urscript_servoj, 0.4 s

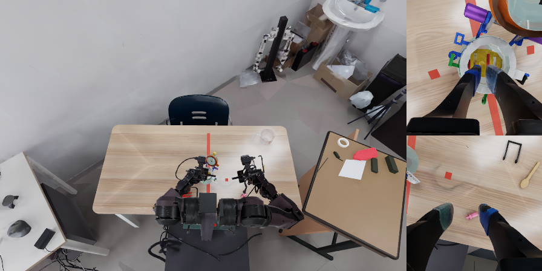R joints 3 58 -19 123 53 -24 -62, 259 -188 184, 41 10 -91, 25 -97 0, 30. L joints -20 -16 41 92 -30 26 59, 298 23 98, 42 -25 -87, -23 -96 17, 6. Camera -195 22 1337, 51 1 -86, 2 -100 0
servoj([0.0560, 1.0138, -0.3317, 2.1551, 0.9275, -0.4211, -1.0747]) # right
rq_move(171) # right
servoj([-0.3503, -0.2747, 0.7194, 1.6039, -0.5222, 0.4552, 1.0288]) # left
rq_move(238) # left

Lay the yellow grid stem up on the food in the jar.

servoj([-0.4214, -0.1670, 0.8252, 1.5133, -0.3172, 0.5630, 1.1499]) # left
rq_move(255) # left
